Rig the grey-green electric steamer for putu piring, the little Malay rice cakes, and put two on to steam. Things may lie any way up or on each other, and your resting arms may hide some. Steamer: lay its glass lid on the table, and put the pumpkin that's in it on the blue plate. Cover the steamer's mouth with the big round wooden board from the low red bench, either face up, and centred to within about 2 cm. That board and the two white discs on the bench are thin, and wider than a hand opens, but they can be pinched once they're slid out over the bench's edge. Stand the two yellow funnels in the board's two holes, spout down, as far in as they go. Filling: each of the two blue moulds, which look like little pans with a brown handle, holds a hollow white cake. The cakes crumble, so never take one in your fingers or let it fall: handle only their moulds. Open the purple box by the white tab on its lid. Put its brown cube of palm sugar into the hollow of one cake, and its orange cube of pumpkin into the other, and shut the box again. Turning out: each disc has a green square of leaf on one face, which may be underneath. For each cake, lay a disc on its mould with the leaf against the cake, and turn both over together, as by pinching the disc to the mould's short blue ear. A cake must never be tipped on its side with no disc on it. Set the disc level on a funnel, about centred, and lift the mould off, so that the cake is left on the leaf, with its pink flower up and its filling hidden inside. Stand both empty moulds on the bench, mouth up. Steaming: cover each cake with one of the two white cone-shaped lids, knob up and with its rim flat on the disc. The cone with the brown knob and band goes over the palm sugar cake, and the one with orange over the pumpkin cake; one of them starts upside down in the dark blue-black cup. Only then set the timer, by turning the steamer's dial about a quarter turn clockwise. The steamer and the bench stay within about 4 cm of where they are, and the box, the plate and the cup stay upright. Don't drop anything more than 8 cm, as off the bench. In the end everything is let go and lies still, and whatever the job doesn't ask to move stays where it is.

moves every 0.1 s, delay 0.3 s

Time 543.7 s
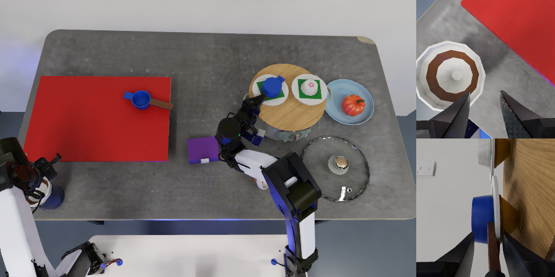C567 R550701372566500575499600501027 L391704306478594526573499568029

R493501492
R491500489
R492498490
R494498491
R497498494
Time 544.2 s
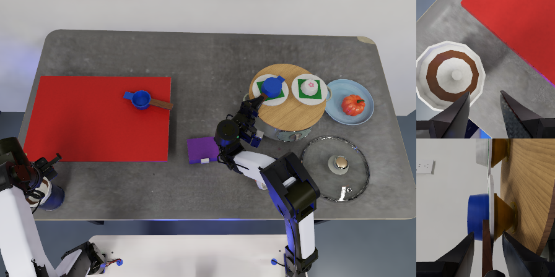C567 R547702370566500575501600499027 L391704306478594526573499568029

R497499495
R497499494
R496499493
R495499493
R497498495
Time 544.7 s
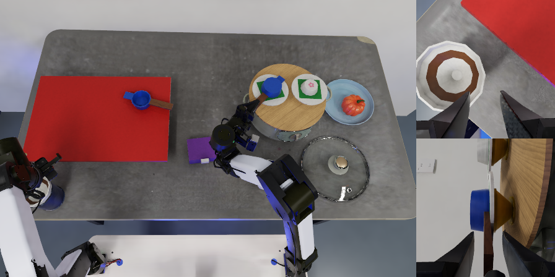C567 R545702367566500575501600500027 L391704306478594526573499568029

R499499497500501501473
R501499499500501501473
R501500499500501501487
R501500499500501500494
R501500499500501500494
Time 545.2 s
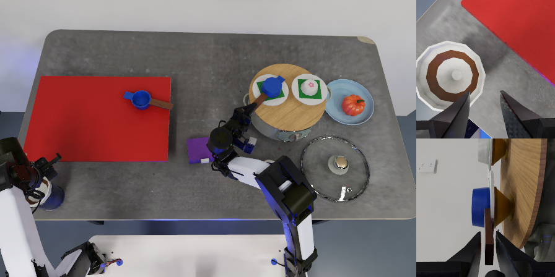C567 R543702365566500575500600500007 L391704306478594526573499568029

R501500499501501500494
hold
hold
hold
hold
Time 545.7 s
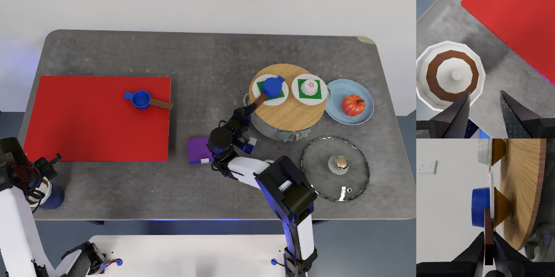C567 R543702365566500575500600500007 L391704306478594526573499568029

hold
hold
hold
R499491500
R500482500
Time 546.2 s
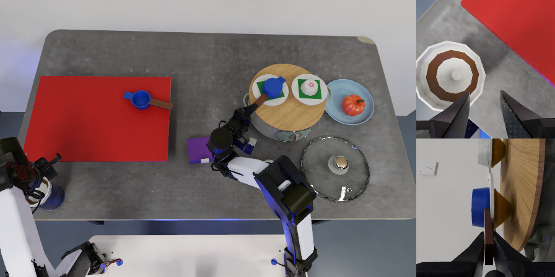C567 R544702365567500574500600500007 L391704306478594526573499568029

R498476500499499499494
R496475500497499497494
R489483497493497492494
R483489494490495487494
R480491493488495484494
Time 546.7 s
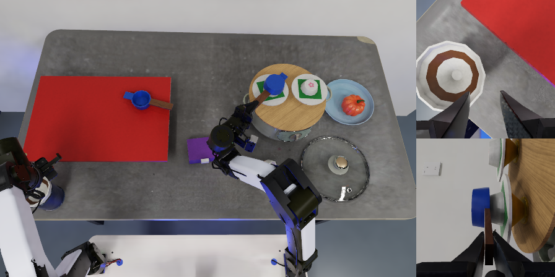C567 R543694365567500574501600499007 L391704306478594526573499568029

R480491492488494483494
R480492493487494482494
R480492493487494482494
R479491493487494483494
R479491493488494483494
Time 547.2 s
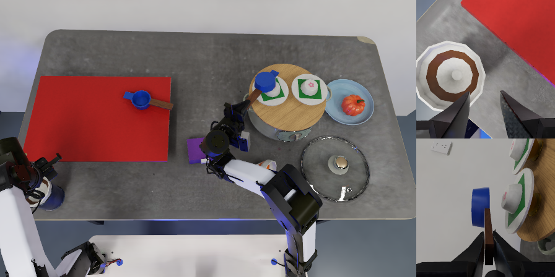C567 R535691361561498579525595483007 L391704306478594526573499568029

R479493493488494482494
R479495493488494482494
R479496493488494482494
R479497493488494482494
R479499493489494482494
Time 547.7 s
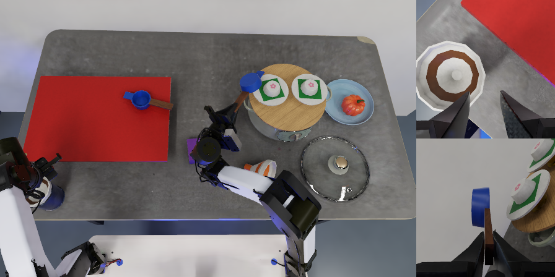C567 R525688357553499585552580468007 L391704306478594526573499568029

R479500493489494482494
R479502493490494481494
R479504493490494481494
R479504493491494481494
R479504493491494481494
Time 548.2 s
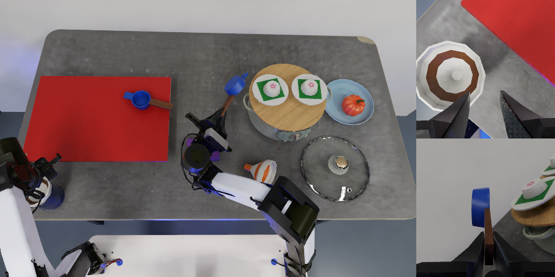C567 R516689353545500589575554462007 L391704306478594526573499568029

R478505493492493481494
R478504494492493482494
R478504494493493482494
R477505493493493481494
R477506493493493481494
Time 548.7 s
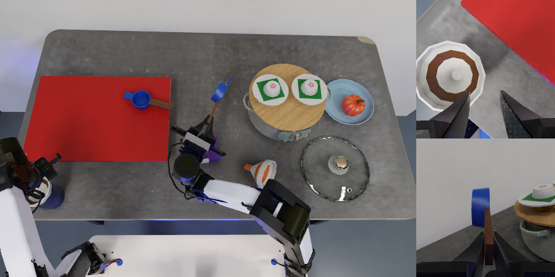C567 R507692349538501593590523463007 L391704306478594526573499568029

R477504493494493481494
R478504494494493481494
R478505493495493481494
R478504493495493481494
R477504493495493481494
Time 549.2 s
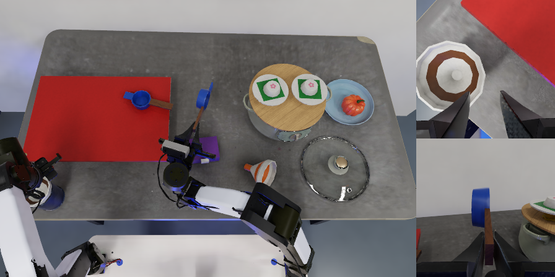C567 R497696345530502596595488471007 L391704306478594526573499568029

R477504493496493481494
R477505493496493481494
R478505492497493481494
R477504492497493481494
R477504493497493481494
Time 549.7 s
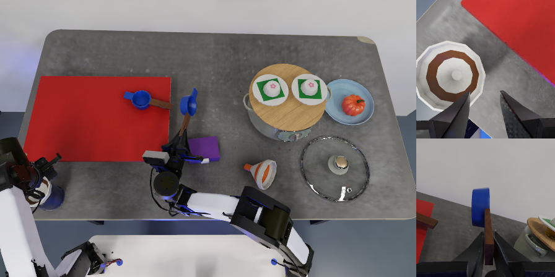C567 R488700341521502598587455482007 L391704306478594526573499568029

R477504493498493481494
R478504493498493481494
R478504492498493481494
R477503492499493482494
R477505492499493481494
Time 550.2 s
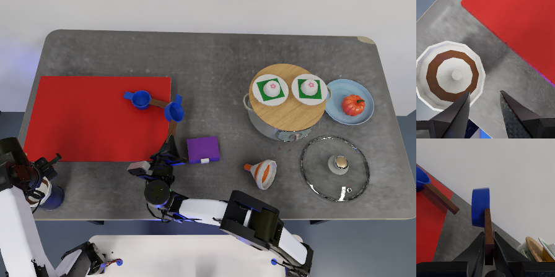C567 R479703337512502599568427493007 L391704306478594526573499568029

R477505492499493481494
R477504493500493481494
R477504492500493481494
R478505492501493481494
R478504492501493482494
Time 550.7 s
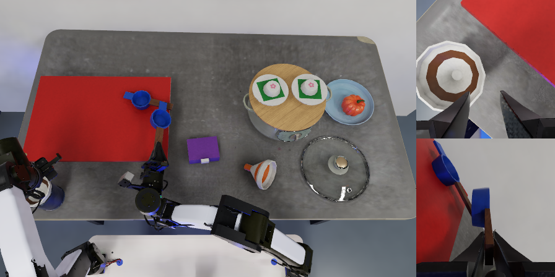C567 R469706333504502600541409500007 L391704306478594526573499568029

R477504492501493482494
R480505493501494484494
R484507495501495488494
R488508496501496491494
R491505497501497495494
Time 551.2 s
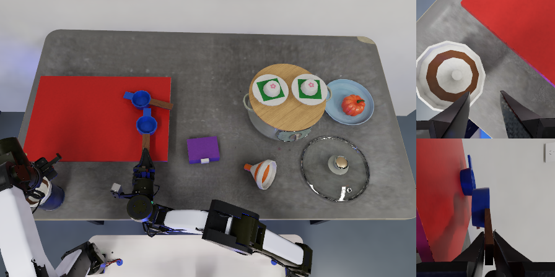C567 R460710329495501600509400502007 L391704306478594526573499568029

R493504498
R495503500501498502494
R497503500501498503494
R497504499501498504494
R497504499501499504494
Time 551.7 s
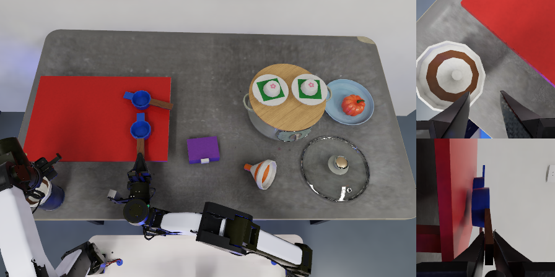C567 R457714328492502600497400502007 L391704306478594526573499568029

R498503500500499503494
R498500500500499503519
R498500500500499502519
R498500499500498502514
R498500499
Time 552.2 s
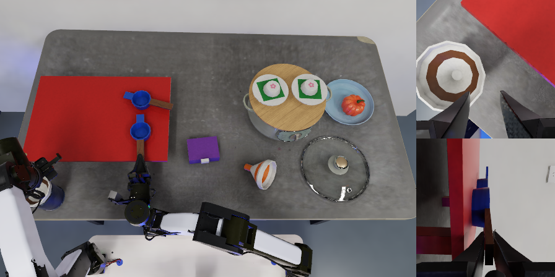C567 R457716328492501600498400501011 L391704306478594526573499568029

R498500500
hold
hold
hold
hold
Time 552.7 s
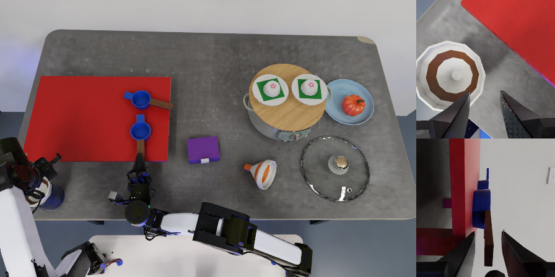C567 R456716328491501600498400501025 L391704306478594526573499568029

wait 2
R500499494 L500505501499504500500
R501499488 L499510501499508500500
R502499481 L498516501500514500500
R503499479 L498519502501516500500
R503500487 L499512503501512500500
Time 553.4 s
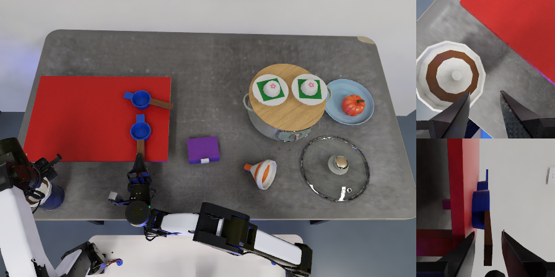C567 R456716326489501599500400501025 L391706306479594526576499565029

R503500491 L499509505501508501500
R504500492 L498510505501506501500
R504500491 L498512504500505500500
R502499491 L499508504501503500500
R502500496 L499507504
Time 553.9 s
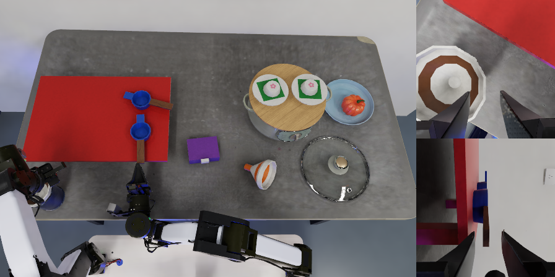C567 R457716319489501599500400501025 L390713306483594529585500552029

R502500499 L499507504
R503500501 L499507504
R503501501 L499507504
R502500501 L499505503
L500502502500501499472
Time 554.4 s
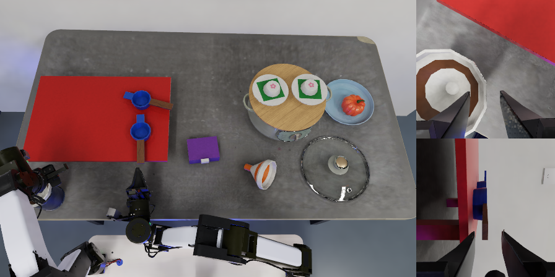C567 R456716316489501599500400501025 L389717307483594530586500550029

L500501502500501499472
L501500502500501499486
hold
hold
hold
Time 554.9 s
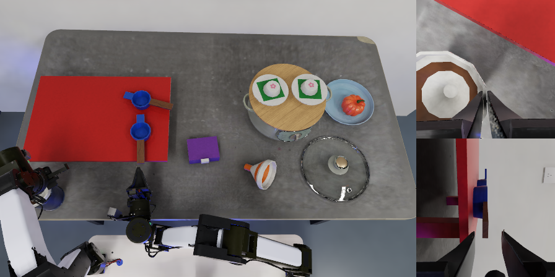C567 R457716317490501599500400501025 L389718308484594530587499550003

hold
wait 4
R506498500500499505525 L500485500
R511495499499497510525 L500470499
R509495499499497510514 L499476499
R507494499499496512500 L500477496
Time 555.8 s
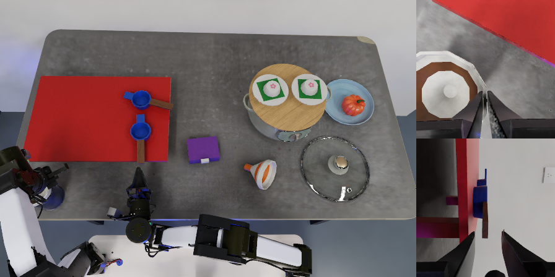C567 R458716317490501599500400501036 L389716308485594530587498550003

R510495498499496513500 L501471496
R513493498499495516500 L500463497
R508494499499496512500 L500477496
R510493499498495514500 L507480499502498497498
R514493498498494517500 L514475504506496494498
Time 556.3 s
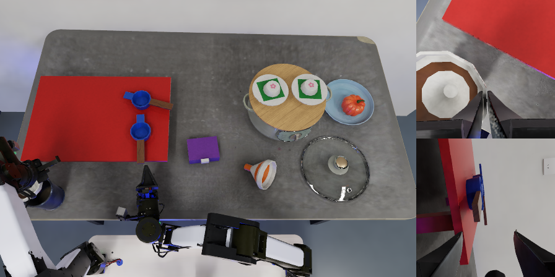C567 R464713316485501599517401503050 L389700309484594531587498549003

R512494498498495515500 L513478506507496494498
R513492498497495517500 L518485508509495492498
R517490497497493519500 L523489511512493489498
R520488497496492522500 L528486515516492487498
R520488497495492523500 L527485517516491487498
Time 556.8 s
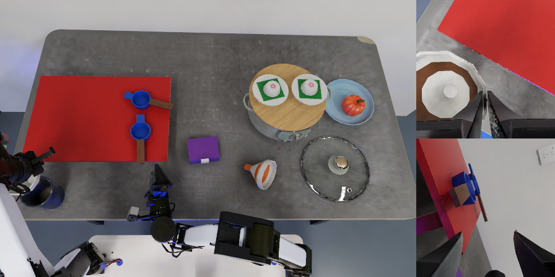C567 R470710316479501598536407508050 L394691311490592539585488551003

R520488497495492524500 L526486518516492486498
R521489497495492523500 L526486518516492486498
R521489497494492523500 L526487518516492486498
R520487496493491523500 L526487519516492485498
R520488496493491523500 L526488519515493484498
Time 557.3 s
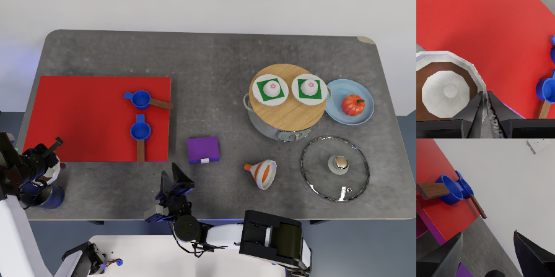C567 R482705315469499595562424520050 L408685318503580560573458553003

R520490497492491521500 L526488519515494483498
R520490498492491521500 L526489519515495482498
R519490498491491520500 L526490519514496482498
R518491499490491519500 L526490519513497481498
R517492501490491519500 L526491519513498480498
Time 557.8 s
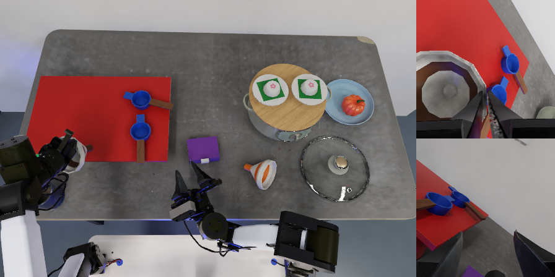C567 R493698315459497591581452535050 L422681326516563576555430546003

R516494503489491519500 L526491519512500480498
R515494504489490518500 L526491519511502480498
R514494505488490518500 L527491518509504480498
R513494506488490518500 L527492517508505479498
R511495508487490517500 L527492517507507479498
